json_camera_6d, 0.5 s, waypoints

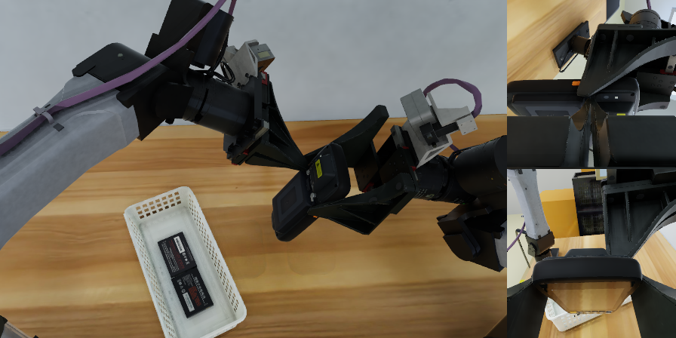R 77 16 511, -97 -12 -23, -5 -79 61, 75. L 57 -12 525, 85 27 45, 53 -43 -73, 0. Camera 723, 3 -54 -84
{"right": {"position": [0.077, 0.016, 0.511], "rotation": [0.256, -0.600, -0.758, -0.053, -0.791, 0.609], "gripper": 0.075}, "left": {"position": [0.057, -0.012, 0.525], "rotation": [0.004, -0.858, 0.513, 0.526, -0.435, -0.731], "gripper": 0.000}}

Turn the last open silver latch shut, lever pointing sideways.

{"right": {"position": [0.077, 0.016, 0.510], "rotation": [0.257, -0.598, -0.759, -0.055, -0.793, 0.607], "gripper": 0.034}, "left": {"position": [0.042, -0.016, 0.519], "rotation": [-0.015, -0.849, 0.527, 0.533, -0.453, -0.715], "gripper": 0.000}}
